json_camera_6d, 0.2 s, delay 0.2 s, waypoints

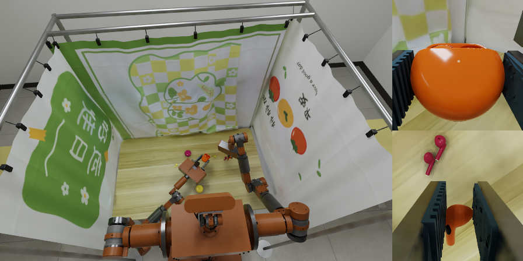R 229 170 1391, 13 42 90, 87 40 -31, 16. L 53 189 1370, 67 -60 44, 74 55 -39, 48. Camera 1395, -2 -54 -84
{"right": {"position": [0.229, 0.170, 1.391], "rotation": [0.483, -0.818, 0.311, 0.866, 0.395, -0.306], "gripper": 0.016}, "left": {"position": [0.053, 0.189, 1.370], "rotation": [0.006, -0.588, -0.809, 0.740, 0.547, -0.392], "gripper": 0.048}}

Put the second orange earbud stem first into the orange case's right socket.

{"right": {"position": [0.138, 0.127, 1.361], "rotation": [0.581, -0.804, 0.124, 0.770, 0.495, -0.402], "gripper": 0.010}, "left": {"position": [0.051, 0.185, 1.368], "rotation": [0.005, -0.585, -0.811, 0.738, 0.550, -0.391], "gripper": 0.006}}
